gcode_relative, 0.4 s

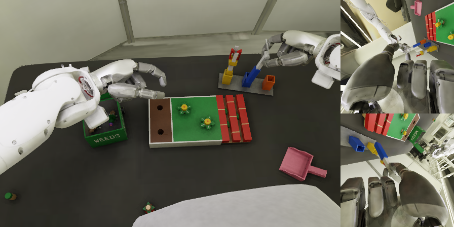R 622 -210 191, 5 64 -77, -96 25 15, 9, tips -44 -82 193, -42 -96 192, -28 -73 100, -8 -77 94, 10 -85 84. L 493 80 256, -27 -89 -36, 92 -12 -38, 32, tips -51 72 195, -49 113 193, -28 77 99, -7 79 94, 11 86 83. Camera 174 71 766, 45 -2 -89, -4 -100 0

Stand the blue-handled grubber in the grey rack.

T1 G91 G1 X35.6 Y-6.5 Z-25.1 A-10.5 B-5.5 C-1.8 S0.0
T2 G91 G1 X0.0 Y0.0 Z0.0 A0.0 B0.0 C0.0 S35.6
